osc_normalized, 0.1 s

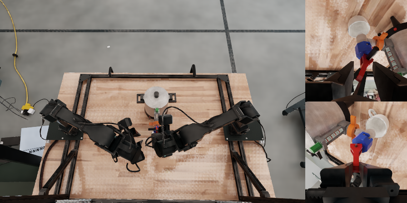R -61 -19 191, 47 50 -73, -83 -2 -56, 11. L -101 62 220, 34 -48 -81, 91 38 16, 21. Camera -313 0 1017, 45 1 -89, 0 -100 -1

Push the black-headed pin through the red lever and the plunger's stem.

[0.007, -0.008, 0.008, 0.060, 0.050, 0.000, 1.00, 0.000, 0.000, 0.000, 0.000, 0.000, 0.000, 0.43]
